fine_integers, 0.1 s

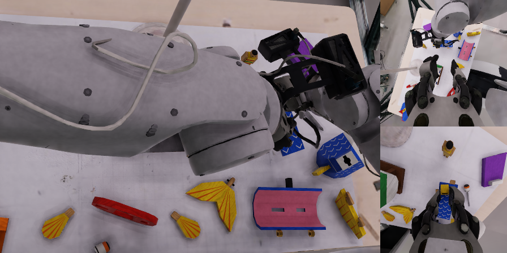R 429 -215 85, 35 11 -93, 41 -91 5, 20. L 316 -98 317, 23 -66 -71, -96 -29 -4, 28. Camera 147 199 852, 26 -28 -92, -8 -96 27
42858,-21479,8506,-29873,-6646,-5701,1971,31645,-9810,31734,20538,-15435,8787,2782

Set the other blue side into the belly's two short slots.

42017,-21653,10092,-29997,-8859,-6786,0,31642,-9812,31736,20533,-15452,8793,2848
